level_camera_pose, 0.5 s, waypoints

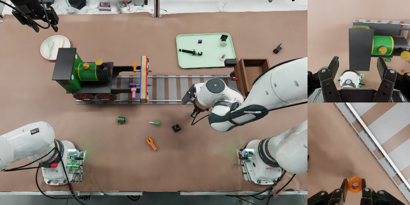R 232 989 315, -1 100 1, 58 0 81, 25. L -438 583 536, -1 100 -1, 100 1 4, 70. Camera 1039, -1 94 35, 100 1 0
R558747329499600501558500581025 L390646384499600499600501504070

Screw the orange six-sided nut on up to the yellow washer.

R561741328500600501557499582000
